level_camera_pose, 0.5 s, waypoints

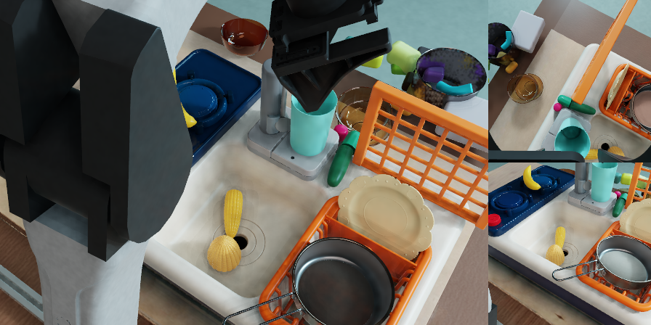R 66 393 389, 43 90 -6, -10 -2 -99, 63. Camera 552, 0 81 59, 100 0 0
R516598347543590494490498401063

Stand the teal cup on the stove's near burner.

R518608347543590494491498400064
